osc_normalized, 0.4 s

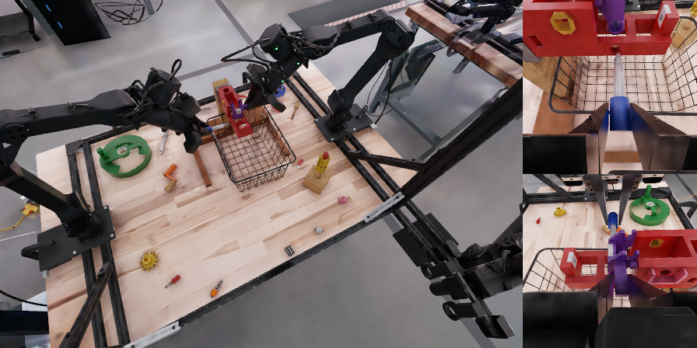R 62 -118 229, 3 78 -63, 100 -3 0, 11. L 62 25 193, -2 -70 -71, -100 5 -2, 18. Camera -445 102 774, 44 -23 -87, -46 -89 1

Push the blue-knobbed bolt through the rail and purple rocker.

[0.002, 0.023, -0.014, -0.094, 0.005, 0.004, 1.00, 0.000, 0.000, 0.000, 0.000, 0.000, 0.000, 1.00]
